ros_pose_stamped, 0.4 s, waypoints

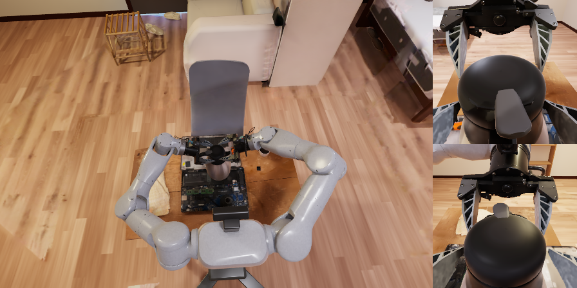R 439 7 290, 1 91 -41, 100 -2 0, 83. L 437 49 267, -2 -91 -42, -100 2 0, 82. Camera -90 40 1285, 50 -1 -87, -6 -100 -2
right_pose: {position: {x: 0.4386, y: 0.0071, z: 0.2896}, orientation: {x: -0.600, y: -0.589, z: -0.385, w: 0.382}}
right_gripper: {position: 0.0826}
left_pose: {position: {x: 0.4373, y: 0.0486, z: 0.2673}, orientation: {x: 0.589, y: -0.603, z: 0.375, w: 0.385}}
left_gripper: {position: 0.0815}

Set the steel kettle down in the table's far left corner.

right_pose: {position: {x: 0.4373, y: -0.0512, z: 0.2877}, orientation: {x: -0.603, y: -0.588, z: -0.381, w: 0.380}}
left_pose: {position: {x: 0.4385, y: 0.0711, z: 0.2723}, orientation: {x: 0.593, y: -0.598, z: 0.378, w: 0.383}}
left_gripper: {position: 0.0383}
